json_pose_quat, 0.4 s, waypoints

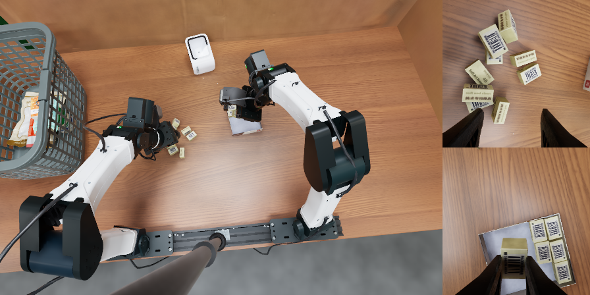R 374 -94 95, 11 37 -92, 98 -17 5, 19. L 310 132 91, 30 -34 -89, 21 -89 41, 47. Camera 20 -10 824, 32 -2 -95, -9 -100 -1
{"right": {"position": [0.374, -0.094, 0.095], "rotation": [0.108, -0.747, -0.635, -0.164], "gripper": 0.019}, "left": {"position": [0.310, 0.132, 0.091], "rotation": [0.193, 0.963, 0.136, 0.127], "gripper": 0.047}}

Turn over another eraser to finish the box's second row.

{"right": {"position": [0.403, -0.131, 0.072], "rotation": [0.045, -0.711, -0.698, -0.072], "gripper": 0.013}, "left": {"position": [0.318, 0.146, 0.077], "rotation": [0.066, 0.984, 0.065, 0.152]}}
